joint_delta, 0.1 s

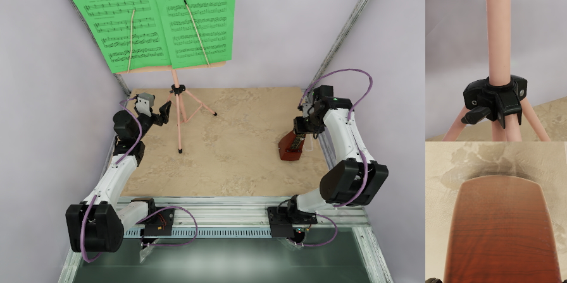R joints -9 87 81 -67 0 -9, 323 -351 185, 28 -5 -96, -1 -100 5, 47. L joints -1 64 41 24 24 0, 380 235 315, 91 -41 1, -41 -91 1, 70. Camera -111 26 845, 50 1 -87, 0 -100 -1

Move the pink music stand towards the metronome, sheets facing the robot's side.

R503487479521468502489 L502506507481503506501
